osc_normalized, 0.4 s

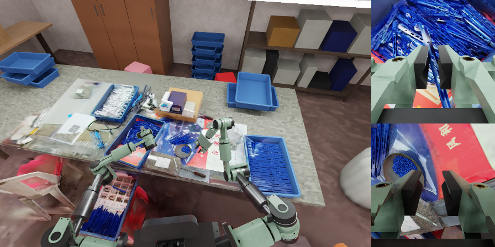R 561 -168 109, 17 25 -95, -77 -56 -29, 23. L 722 210 116, 59 21 -78, 31 -95 -2, 10. Camera -127 -47 1181, 65 -4 -76, -9 -100 -3

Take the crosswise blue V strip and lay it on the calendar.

[0.016, -0.020, 0.000, 0.005, -0.007, -0.022, 0.37, -0.275, -0.436, 0.002, 0.135, 0.015, -0.788, 1.00]
